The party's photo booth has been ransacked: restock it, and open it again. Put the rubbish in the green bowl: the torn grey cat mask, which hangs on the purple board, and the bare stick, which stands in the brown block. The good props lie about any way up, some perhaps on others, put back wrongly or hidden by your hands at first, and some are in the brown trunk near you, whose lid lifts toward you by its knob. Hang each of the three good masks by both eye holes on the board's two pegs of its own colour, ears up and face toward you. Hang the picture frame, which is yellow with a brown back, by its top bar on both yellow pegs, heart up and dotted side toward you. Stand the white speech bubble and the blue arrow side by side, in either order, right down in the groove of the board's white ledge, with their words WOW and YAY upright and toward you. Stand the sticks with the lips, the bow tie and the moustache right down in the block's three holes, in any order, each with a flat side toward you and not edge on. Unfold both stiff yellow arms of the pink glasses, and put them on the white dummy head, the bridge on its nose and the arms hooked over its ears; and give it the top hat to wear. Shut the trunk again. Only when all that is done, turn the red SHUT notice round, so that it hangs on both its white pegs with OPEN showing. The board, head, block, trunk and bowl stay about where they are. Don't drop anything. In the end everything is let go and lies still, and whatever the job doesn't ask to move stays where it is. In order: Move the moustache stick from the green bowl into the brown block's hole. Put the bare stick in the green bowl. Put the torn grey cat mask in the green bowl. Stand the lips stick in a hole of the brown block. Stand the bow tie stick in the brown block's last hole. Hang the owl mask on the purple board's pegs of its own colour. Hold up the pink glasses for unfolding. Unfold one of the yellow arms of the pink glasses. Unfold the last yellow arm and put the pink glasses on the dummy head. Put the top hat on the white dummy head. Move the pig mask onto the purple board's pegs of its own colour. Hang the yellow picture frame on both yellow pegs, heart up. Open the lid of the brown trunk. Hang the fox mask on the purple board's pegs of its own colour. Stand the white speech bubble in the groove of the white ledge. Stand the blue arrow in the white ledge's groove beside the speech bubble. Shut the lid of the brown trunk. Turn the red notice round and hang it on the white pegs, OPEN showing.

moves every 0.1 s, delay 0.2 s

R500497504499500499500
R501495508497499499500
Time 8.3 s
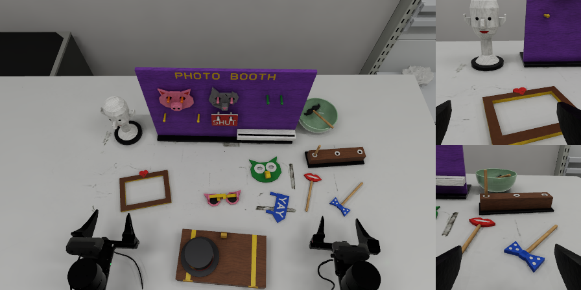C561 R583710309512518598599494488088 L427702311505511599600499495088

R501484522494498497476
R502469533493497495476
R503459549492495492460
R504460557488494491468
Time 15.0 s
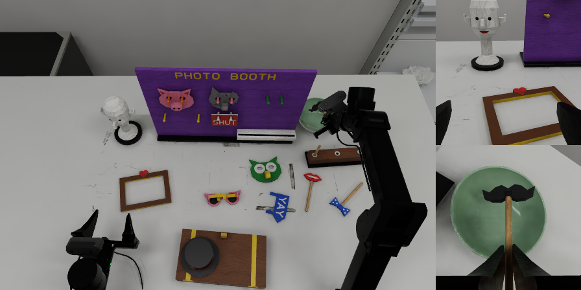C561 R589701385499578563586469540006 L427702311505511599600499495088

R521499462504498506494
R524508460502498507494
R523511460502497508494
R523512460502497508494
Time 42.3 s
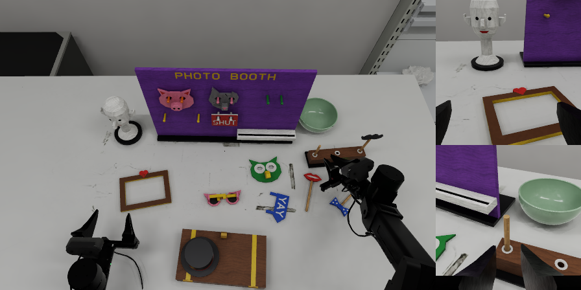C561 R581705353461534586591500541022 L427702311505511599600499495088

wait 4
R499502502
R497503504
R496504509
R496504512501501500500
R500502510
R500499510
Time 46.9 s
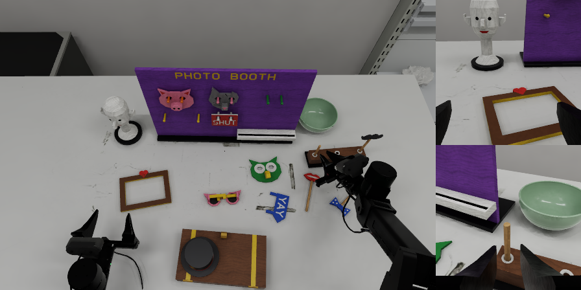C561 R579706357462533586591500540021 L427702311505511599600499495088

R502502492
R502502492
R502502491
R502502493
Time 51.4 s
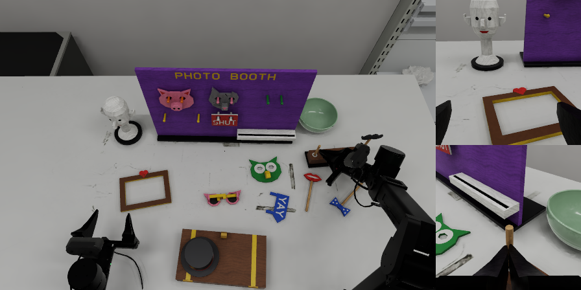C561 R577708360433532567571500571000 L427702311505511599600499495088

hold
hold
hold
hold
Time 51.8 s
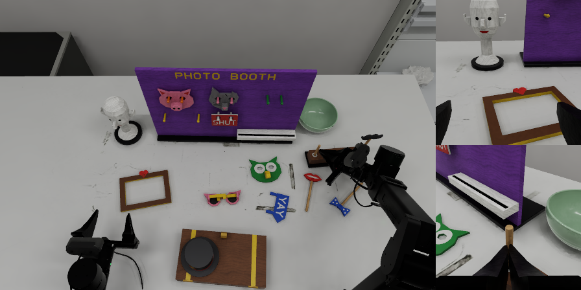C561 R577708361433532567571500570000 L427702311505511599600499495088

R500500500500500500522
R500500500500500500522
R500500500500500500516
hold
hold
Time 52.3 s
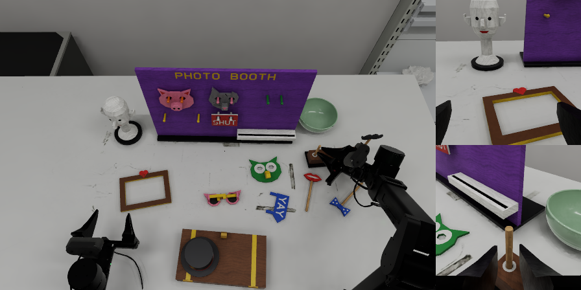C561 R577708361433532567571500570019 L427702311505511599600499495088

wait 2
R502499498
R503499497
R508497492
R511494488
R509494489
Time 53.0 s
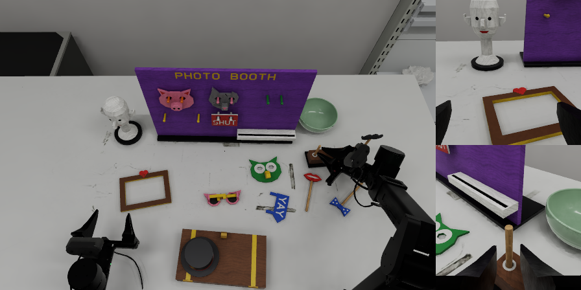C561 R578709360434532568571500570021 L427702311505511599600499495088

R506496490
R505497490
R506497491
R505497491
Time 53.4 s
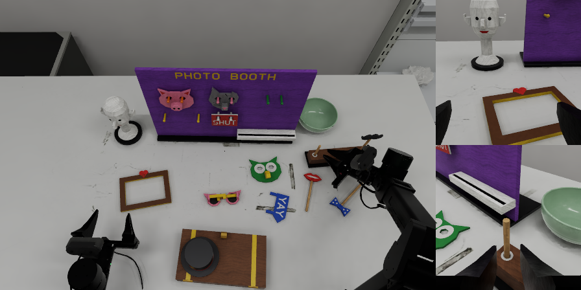C561 R582707358434532568572500570021 L427702311505511599600499495088

R504498492
R504496492
R504497492
R502497494
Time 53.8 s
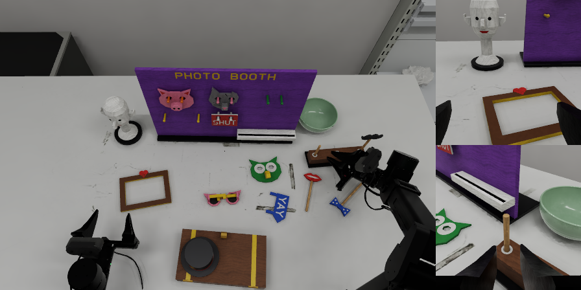C561 R584706355434532568572500570021 L427702311505511599600499495088

R500498496
R499498497
R499498498
R499498498
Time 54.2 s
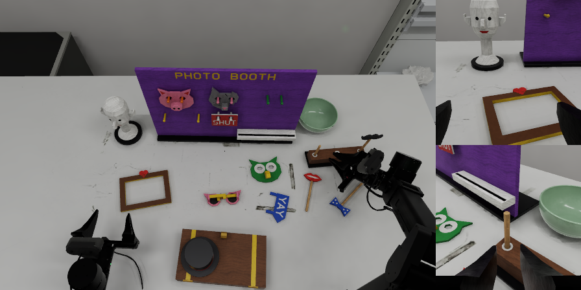C561 R584706354434533568572500570021 L427702311505511599600499495088

R499498497
R500499498
hold
hold
hold
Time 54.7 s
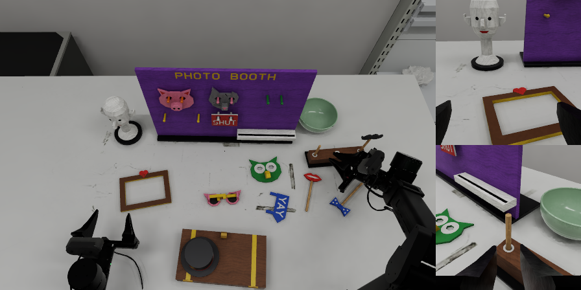C561 R584705354433532568571499570021 L427702311505511599600499495088

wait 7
R498501502
R496502503
R493503507500499500500
R490504511
R493503509
R495500509
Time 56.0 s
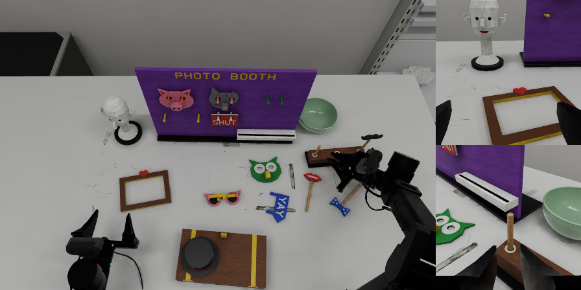C561 R583707355432532567570501571021 L427702311505511599600499495088

R496500510
R494501510
R496500509
R497499508
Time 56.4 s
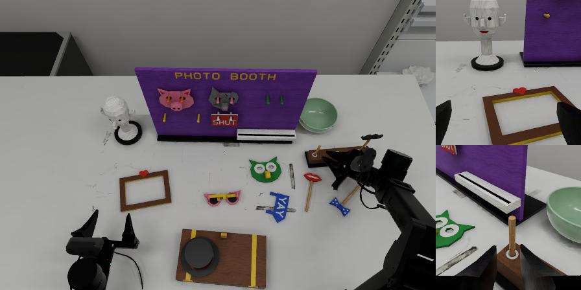C561 R580708357432532566570501572021 L427702311505511599600499495088

R496500509
R496500508
R497499507501501500500
R498498507
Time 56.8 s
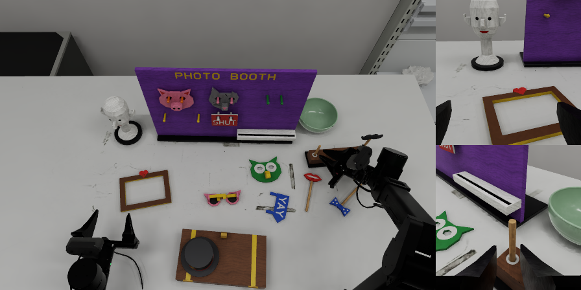C561 R578709359432532566570501572021 L427702311505511599600499495088

R499498505501501500479
R500498504501501499479
R500498503501501499490
R500499503
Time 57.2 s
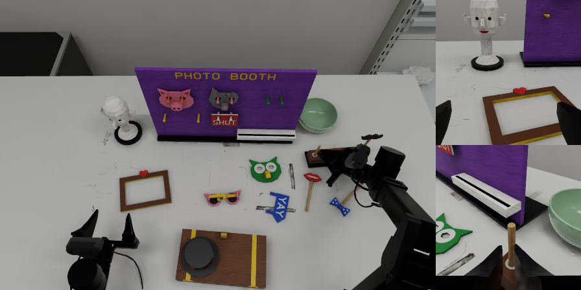C561 R577709360432531566570501571005 L427702311505511599600499495088

R500499503
R500499502
hold
hold
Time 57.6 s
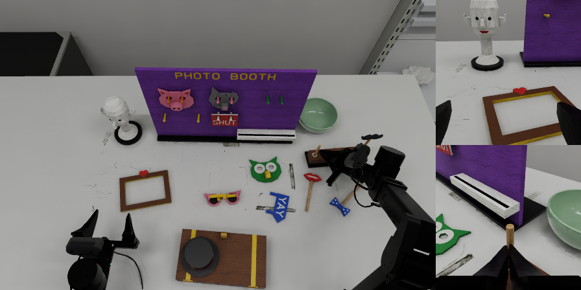C561 R578709360432531567570500571000 L427702311505511599600499495088

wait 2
R500499500500500500522
R500499500500500500522
R500499500500500500516
R500500500
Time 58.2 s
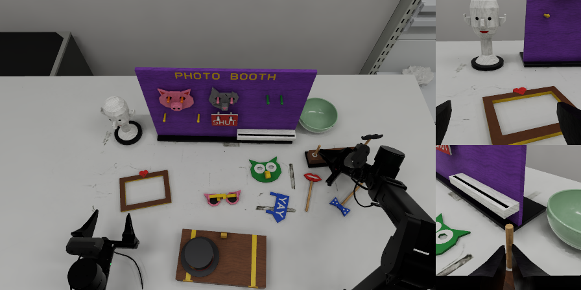C561 R577709360433531567571500571005 L427702311505511599600499495088

hold
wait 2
R502499498
R504498496
R509496492
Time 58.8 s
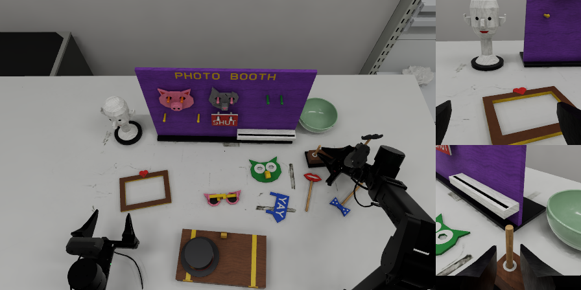C561 R578709361433531567571500571021 L427702311505511599600499495088

R512495489
R509496490
R506497491
R505497492
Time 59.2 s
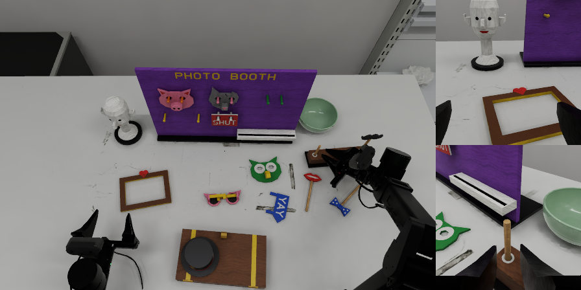C561 R581707358433532568571500570021 L427702311505511599600499495088

R506497492
R506497492
R505498493
R504497494
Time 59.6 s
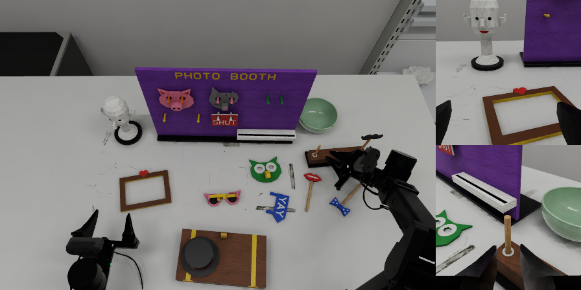C561 R583707356433532567571500570021 L427702311505511599600499495088

R504497494
R503497495
R502497497
R501498498
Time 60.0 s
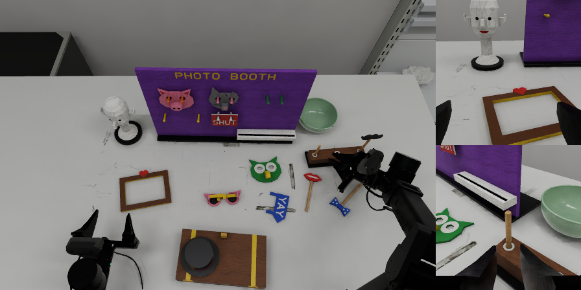C561 R584706354433532567571501570021 L427702311505511599600499495088

R501498499
R500498499
R500498499
hold
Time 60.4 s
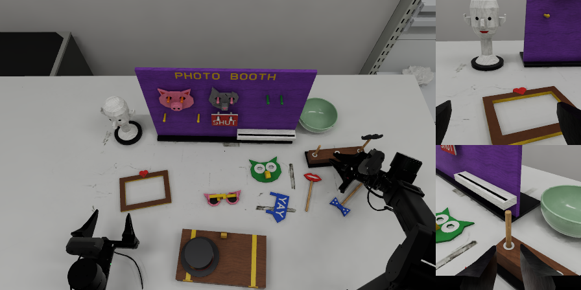C561 R585706354433532567571501570021 L427702311505511599600499495088

hold
hold
hold
hold
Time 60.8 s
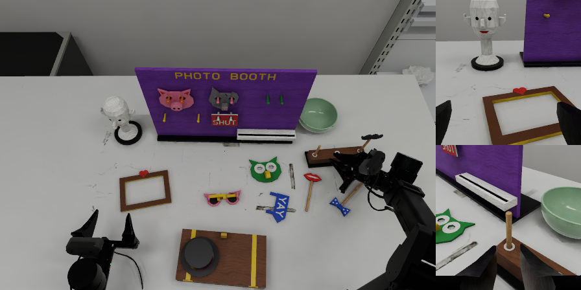C561 R585705354433531567571500571021 L427702311505511599600499495088

R500500500501500501500
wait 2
R500502499
R500502499
hold
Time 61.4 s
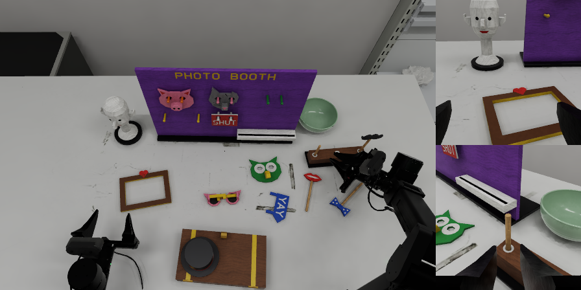C561 R585705354432530567571500571021 L427702311505511599600499495088

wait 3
R498501502
R496502504
R492504508
R489506510500499500500
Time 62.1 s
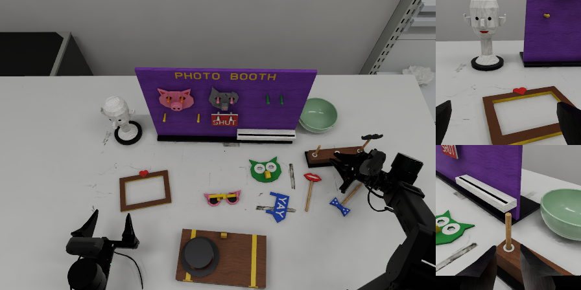C561 R585705354432529568571500571021 L427702311505511599600499495088

R493505508
R494505508
R494504508
R493504509
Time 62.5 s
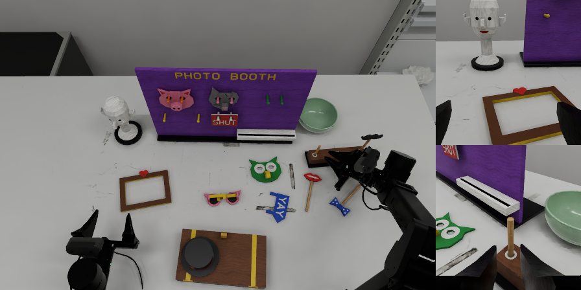C561 R582706356431528567570501572021 L427702311505511599600499495088

R496503507
R496503507
R495503507
R495502507
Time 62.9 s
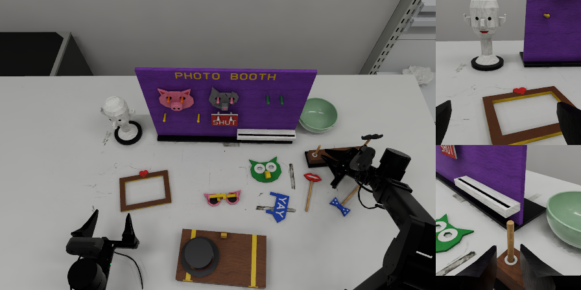C561 R580707358431529566569501572021 L427702311505511599600499495088

R497502506501501499500
R498502505
R499502504500501499479
R499502502499501500479
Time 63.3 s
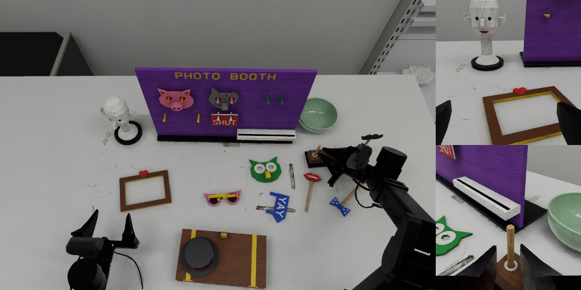C561 R578708360431528567570500572021 L427702311505511599600499495088

R500502502499501500490
R500502502
R500502502
R499501501
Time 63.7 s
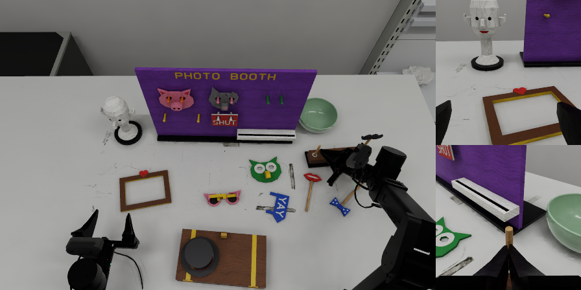C561 R578708360431528567570501571000 L427702311505511599600499495088

hold
hold
hold
hold
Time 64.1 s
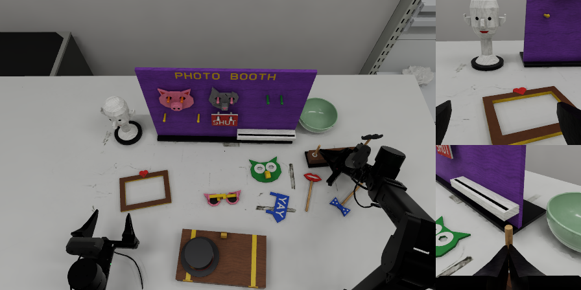C561 R578708361432528567570501571000 L427702311505511599600499495088

R500500500501500499522
R500500500500500499522
R500500500500500500516
hold
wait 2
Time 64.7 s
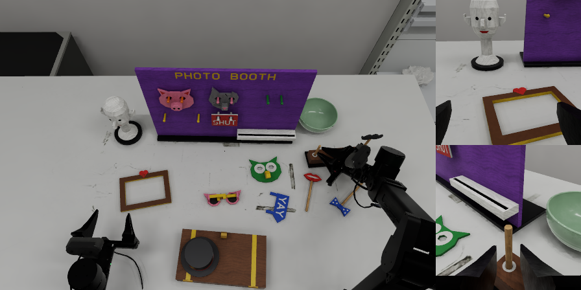C561 R578709361432529567570500571021 L427702311505511599600499495088

hold
R502499498
R504498496
R509496491
R511496488
R509497490
R506498491
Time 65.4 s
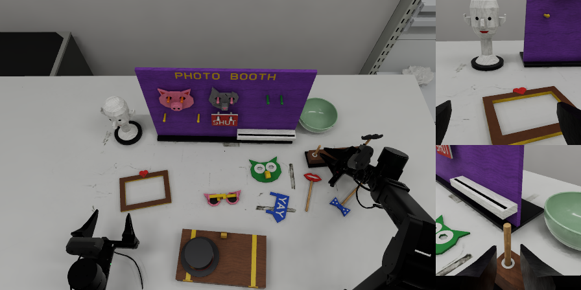C561 R580708359432529568571500571021 L427702311505511599600499495088

R506498492
R506497492
R506498493
R505498494
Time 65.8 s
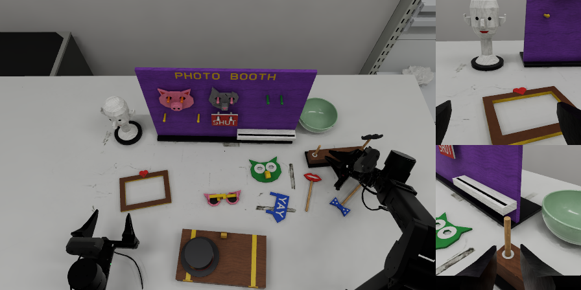C561 R582707356432529568571500571021 L427702311505511599600499495088

R505498494
R505497494
R503497496
R502498497
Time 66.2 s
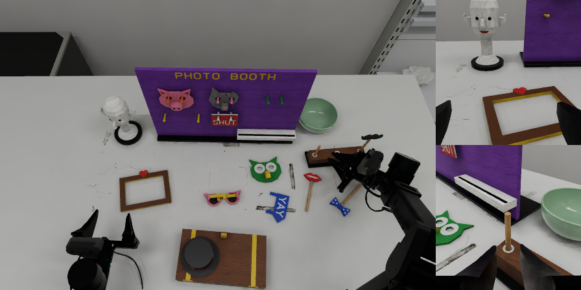C561 R584706355432529568571501571021 L427702311505511599600499495088

R501498499
R501498499
R501498499
R501498499
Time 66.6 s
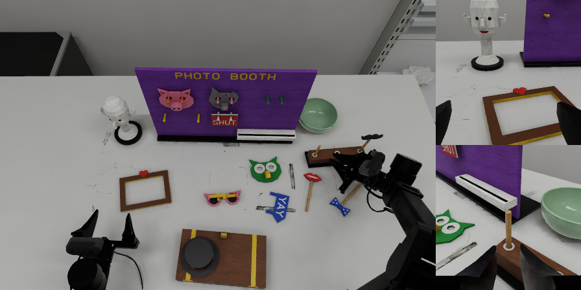C561 R585706354432529567571501571021 L427702311505511599600499495088

R501498500
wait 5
R497500502500500499500
R495501505499500498500
R490503510498500497500
R487505514497500497500
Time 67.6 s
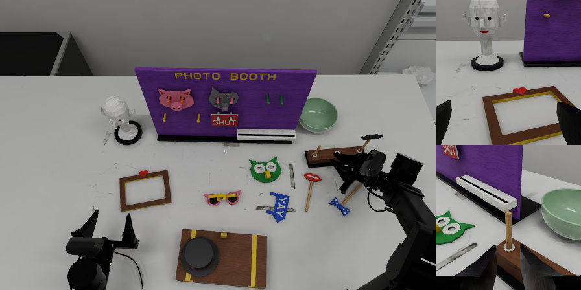C561 R584706354432529567570500571021 L427702311505511599600499495088

R490506511497501498500
R493506510498501498500
R494505510
R492505509498501498500
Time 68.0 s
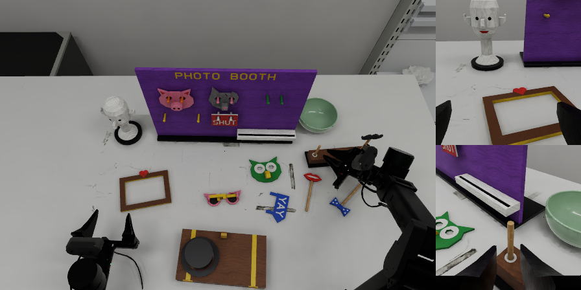C561 R581706357432532566569500572021 L427702311505511599600499495088

R494505507
R495505507
R495506507
R494505508
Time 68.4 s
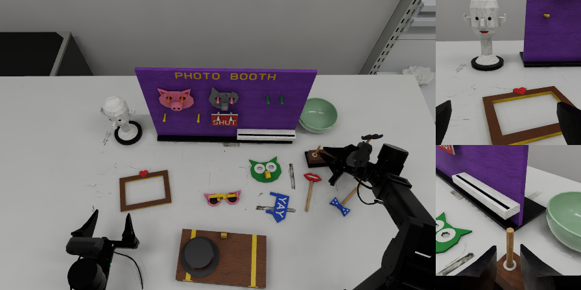C561 R578707360432533566569499572021 L427702311505511599600499495088

R497503506
R498503505
R498503504
R498504504499501500479
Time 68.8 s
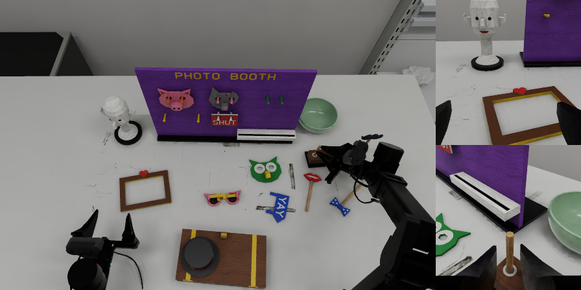C561 R577708361432534566569499572021 L427702311505511599600499495088

R499503503499501500479
R499503502499501499490
R499503502500501499495
R499503502500501499495
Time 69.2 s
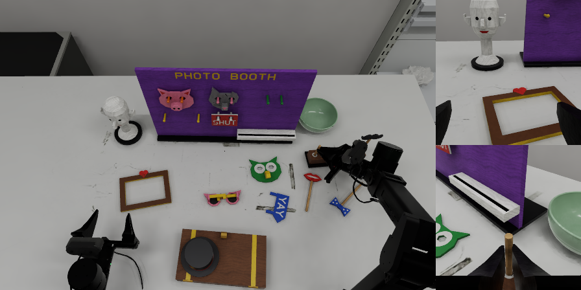C561 R576708362432533566570500572006 L427702311505511599600499495088

R500503501500501500495
R500503500
R500502500
R500502500
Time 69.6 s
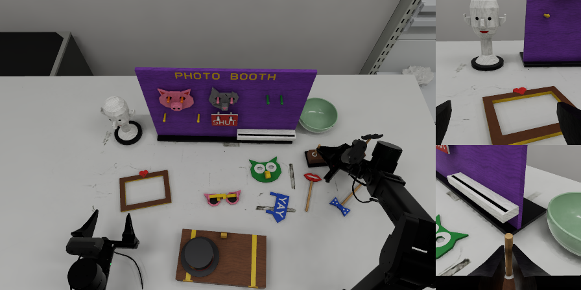C561 R576708363433533566570499571006 L427702311505511599600499495088

R500502500
R500502500
R500502500
hold
hold
